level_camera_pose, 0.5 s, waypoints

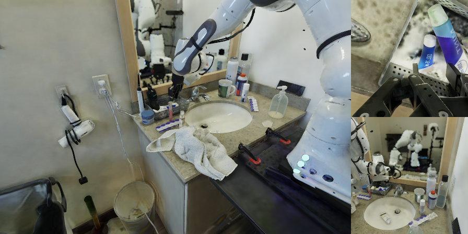R -15 441 946, -19 97 14, -54 1 -84, 43. Camera 512, -1 52 85, 100 1 0
R496610486481597514446501416043

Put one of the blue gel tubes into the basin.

R493621490479597515447501415042
